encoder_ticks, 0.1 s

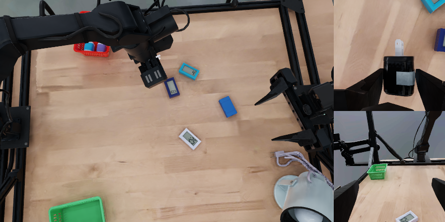R joints 16 1 2 1 -1 3, -58 -226 220, -25 97 2, 96 25 -8, 80. L joints 20 123 100 -56 -5 0, 167 33 80, 15 -15 -98, -94 -34 -9, 34. Camera -129 1 722, 21 -2 -98, -8 -100 0
2230,2055,2068,2057,2042,2085,80,2277,3442,3188,1413,1987,2052,34

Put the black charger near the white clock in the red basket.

2230,2055,2068,2057,2042,2085,80,2324,3392,3121,1411,1947,1902,0
